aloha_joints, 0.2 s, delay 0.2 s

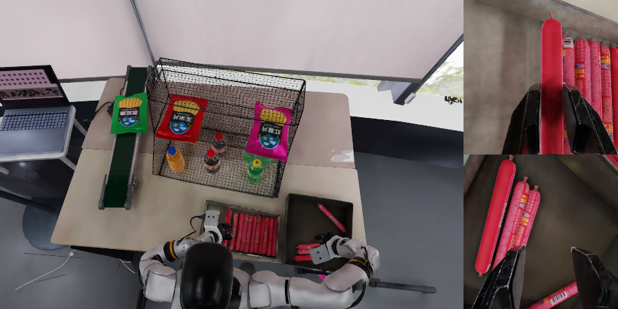R joints -33 -114 72 30 -1 -75 20, 162 -346 95, 24 29 -92, 86 37 35, 36. L joints -25 28 -51 -37 -95 18 76, 218 -22 37, 55 -40 -73, -9 -90 42, 15. Camera -10 -43 1113, 44 1 -90, 5 -100 1
[-0.440, 0.491, -0.883, -0.651, -1.665, 0.313, 1.320, 0.19, -0.582, -1.985, 1.248, 0.525, -0.010, -1.302, 0.356, 0.44]

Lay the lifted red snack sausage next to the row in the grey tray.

[-0.416, 0.480, -0.912, -0.595, -1.607, 0.305, 1.268, 0.00, -0.499, -1.935, 1.347, 0.711, 0.138, -1.341, 0.412, 0.44]
